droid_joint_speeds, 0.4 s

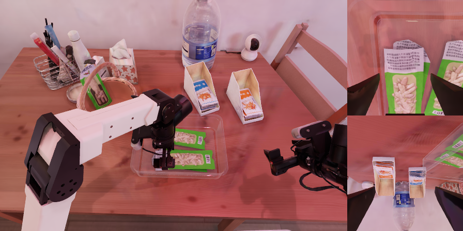R joints -14 47 37 -38 -24 -22, 253 -295 168, 67 22 -71, -30 95 1, 88. L joints -45 123 101 -66 -1 -132, 302 13 53, -1 -2 -100, 100 -4 -1, 77. Camera -20 0 696, 59 -2 -80, -3 -100 0

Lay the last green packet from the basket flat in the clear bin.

[0.00, 0.00, 0.00, 0.00, 0.00, 0.00, 0.00, -0.06, 0.02, 0.59, -0.55, 0.00, -0.05, 0.12]
